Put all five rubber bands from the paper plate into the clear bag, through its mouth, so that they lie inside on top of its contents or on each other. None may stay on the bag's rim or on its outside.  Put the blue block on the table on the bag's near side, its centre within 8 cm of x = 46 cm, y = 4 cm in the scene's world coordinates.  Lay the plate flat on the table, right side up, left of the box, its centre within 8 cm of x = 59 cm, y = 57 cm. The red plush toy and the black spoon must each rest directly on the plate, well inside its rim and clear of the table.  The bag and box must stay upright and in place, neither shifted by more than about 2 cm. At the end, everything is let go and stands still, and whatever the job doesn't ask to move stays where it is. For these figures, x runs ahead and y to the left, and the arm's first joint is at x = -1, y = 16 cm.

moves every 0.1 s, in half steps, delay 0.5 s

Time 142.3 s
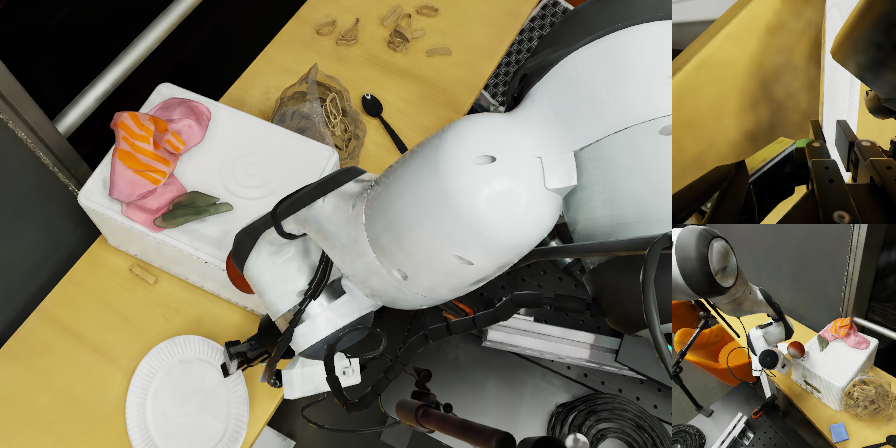C566 R460716283433569472436428473015e550570293

R502538500
R502546500
R500536500
R498532500
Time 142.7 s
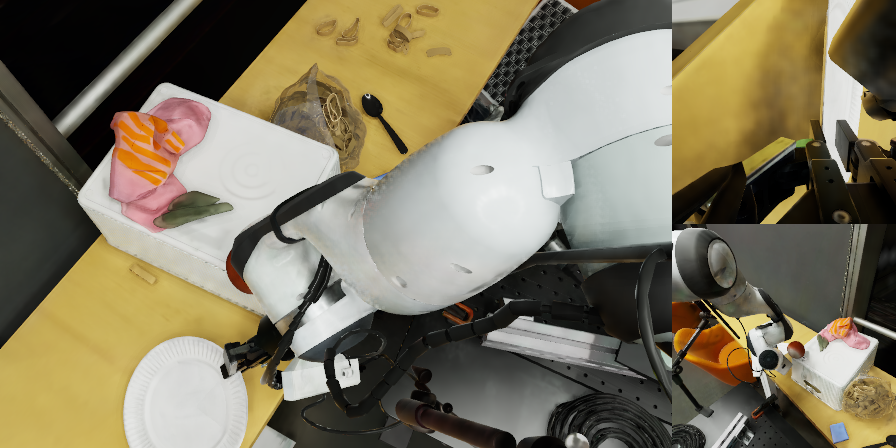C566 R460717283433569472436428473015e550571292

R496528499
R496524499
R496518499
R496516501
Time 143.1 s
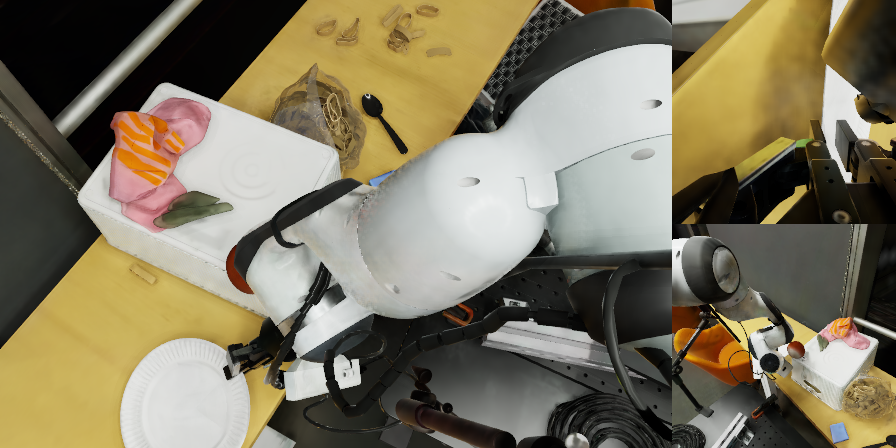C566 R460721283434569471436428473015e549574292

R498516501
R498518501e497516489
R498520501e497518489
R498518501
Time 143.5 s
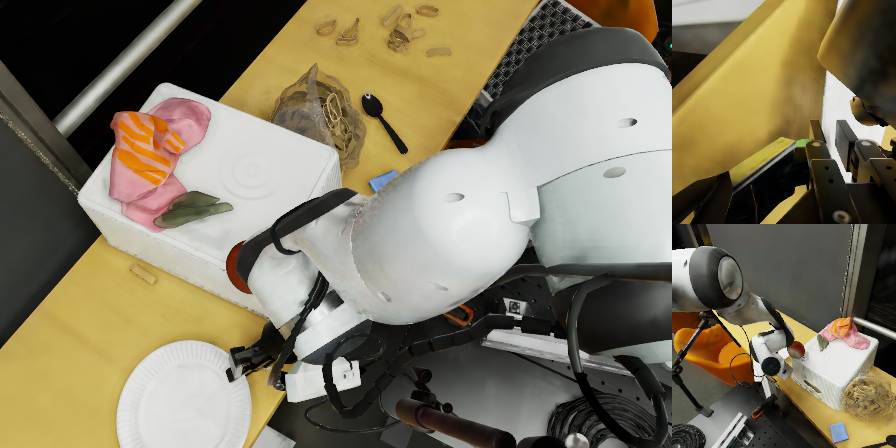C566 R460726283434569471436428473015e547578291

R498512500
R498506501
hold
hold
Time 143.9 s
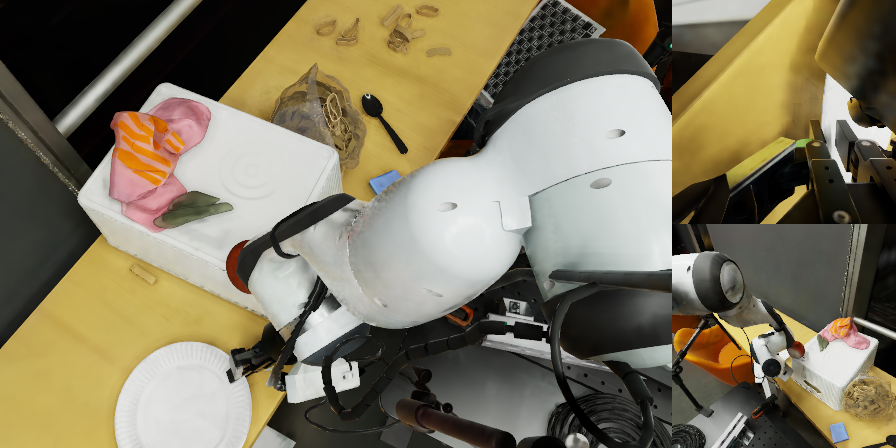C566 R460728283434569471436428473015e547580291

hold
hold
hold
hold
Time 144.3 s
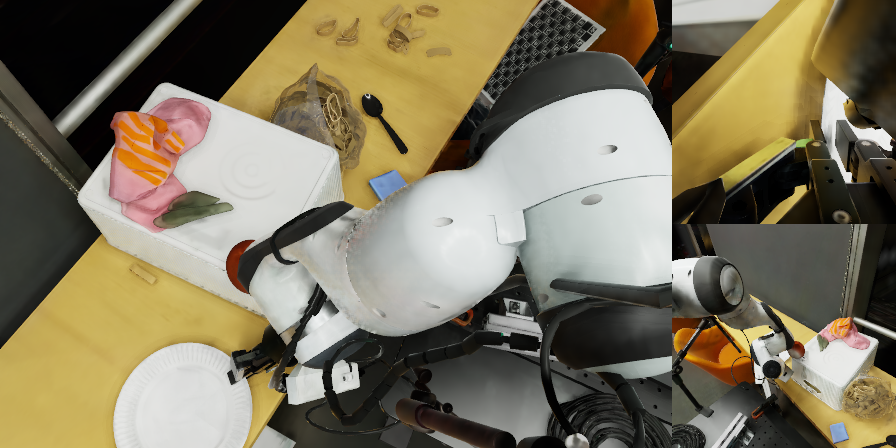C566 R460730283434569471436428472015e546582290

R515500506
R530498511
R541490516
R549478518
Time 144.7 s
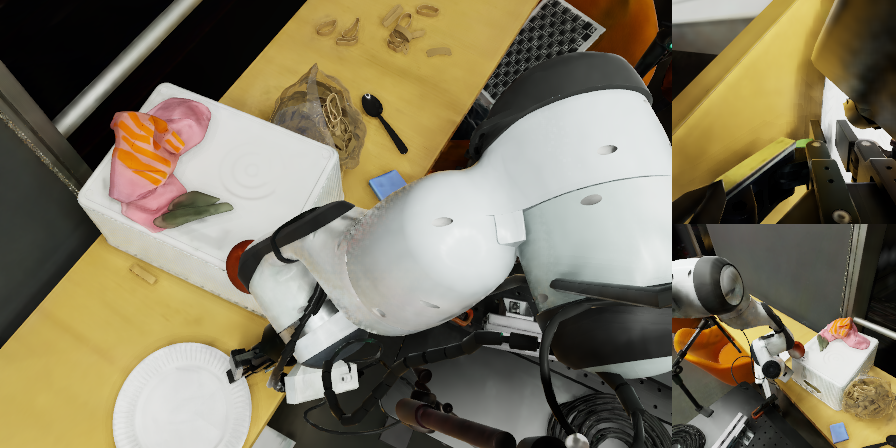C566 R460730283434569472436428474015e546582290

R547438518501498502534
R544398515501498502534
R537356517501498502531
R533328516501496502522
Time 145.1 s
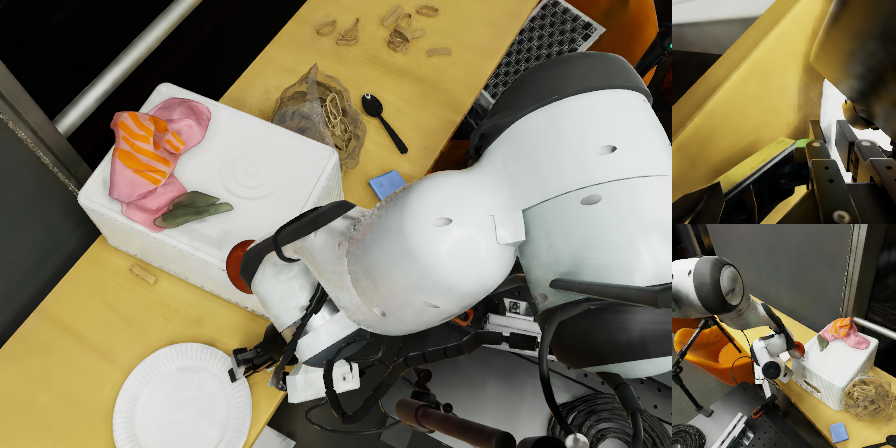C566 R461731284434569472436428474015e547581290

R534362512502494500513
R537360515502494499505
R541360518
R540348522
